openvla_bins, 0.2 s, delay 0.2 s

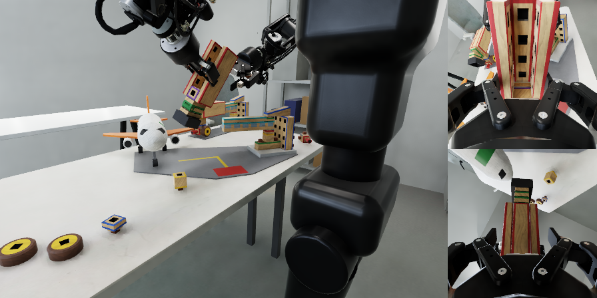R -11 -198 733, -65 60 -46, 76 54 -36, 82. L -51 -193 673, 32 26 91, 74 53 -42, 64. Camera 296, 0 -96 -29

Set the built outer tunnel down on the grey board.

124 130 127 124 131 130 242 128 128 128 128 128 128 67
